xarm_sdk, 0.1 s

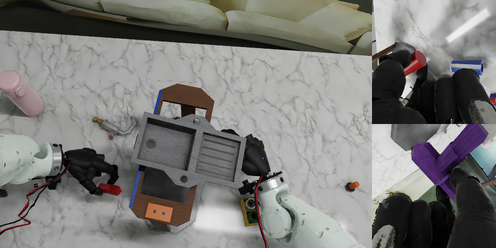R 472 -91 142, 13 99 0, -99 13 0, 21, tips 18 -134 185, 13 -161 183, -10 -138 116, 10 -132 107, 20 -121 92. L 345 200 76, -69 -59 -43, 72 -45 -53, 20, tips 1 138 191, 3 168 194, -10 135 108, 3 134 100, 19 124 93. Camera 168 -31 1122, 34 3 -94, 8 -100 0
right.set_servo_cartesian([472.0, -90.8, 141.8, 48.8, 89.9, 131.3])
right.set_gripper_position(192)
right.move_thumb(18.0, -133.9, 185.4)
right.move_index(12.6, -161.2, 183.2)
right.move_middle(-10.3, -138.0, 115.9)
right.move_ring(10.5, -132.5, 107.2)
right.move_little(20.1, -121.2, 92.2)
left.set_servo_cartesian([345.2, 200.0, 76.0, -128.7, 46.8, 100.3])
left.set_gripper_position(172)
left.move_thumb(0.8, 137.7, 190.9)
left.move_index(3.0, 168.4, 194.2)
left.move_middle(-9.7, 134.7, 108.2)
left.move_ring(3.0, 134.0, 100.4)
left.move_little(19.4, 123.8, 92.5)

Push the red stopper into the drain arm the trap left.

right.set_servo_cartesian([472.0, -90.9, 141.7, 43.8, 89.9, 126.3])
right.set_gripper_position(0)
right.move_thumb(17.7, -134.2, 185.4)
right.move_index(12.5, -161.5, 183.4)
right.move_ring(10.4, -132.5, 107.1)
left.set_servo_cartesian([340.0, 183.6, 81.1, -120.1, 45.7, 113.1])
left.set_gripper_position(0)
left.move_thumb(0.7, 137.7, 190.9)
